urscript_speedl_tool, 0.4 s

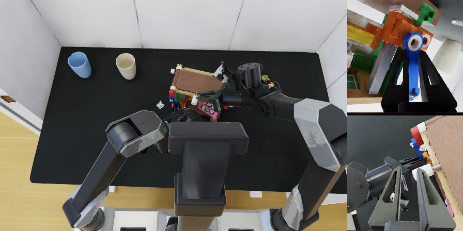R 88 753 387, -82 50 28, 49 38 78, 21. L 6 893 419, -9 46 88, -87 39 -29, 15. Camera 968, -1 92 39, 100 1 0

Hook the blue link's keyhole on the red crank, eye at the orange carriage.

speedl(in_tool([0.000, 0.000, 0.000, 0.00, 0.00, 0.00]), a=5) # right
rq_move(196) # right
speedl(in_tool([-0.003, 0.003, 0.006, -0.02, -0.04, 0.07]), a=5) # left
rq_move(255) # left
